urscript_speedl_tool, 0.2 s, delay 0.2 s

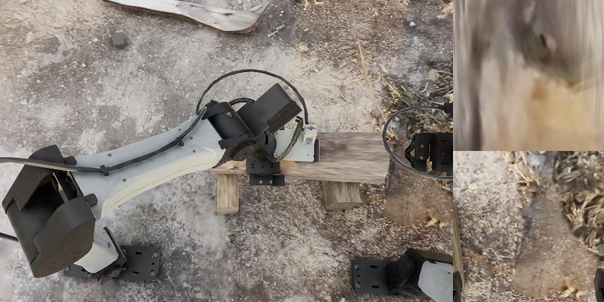R 404 600 210, 1 94 33, 100 0 -5, 97. L 107 646 227, 47 87 13, -4 17 -98, 98. Camera 768, 0 94 34, 100 0 0

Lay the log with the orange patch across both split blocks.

speedl(in_tool([0.000, 0.000, 0.000, 0.00, 0.00, 0.00]), a=5) # right
rq_move(1) # right
speedl(in_tool([0.002, -0.002, -0.174, 0.02, 0.08, -0.01]), a=5) # left
rq_move(0) # left
